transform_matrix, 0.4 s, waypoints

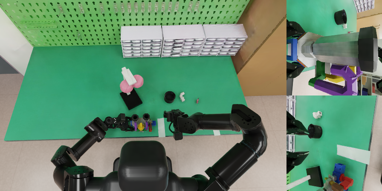R 444 -172 173, 56 13 -82, -17 98 4, 41. L 398 42 53, 8 -90 -43, -100 -10 2, 56. Camera 28 -7 1248, 45 0 -89, 0 -100 0
right matrix: -0.814 -0.171 0.555 0.444 -0.119 0.984 0.129 -0.172 -0.568 0.039 -0.822 0.173; gripper: 0.041
left matrix: 0.057 -0.995 0.081 0.398 -0.429 -0.098 -0.898 0.042 0.902 0.016 -0.432 0.053; gripper: 0.056

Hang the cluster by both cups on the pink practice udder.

right matrix: -0.643 -0.272 0.715 0.527 -0.166 0.962 0.217 -0.272 -0.747 0.021 -0.664 0.103; gripper: 0.046
left matrix: 0.172 -0.903 0.393 0.519 -0.369 -0.429 -0.825 0.071 0.913 -0.003 -0.407 0.079; gripper: 0.043
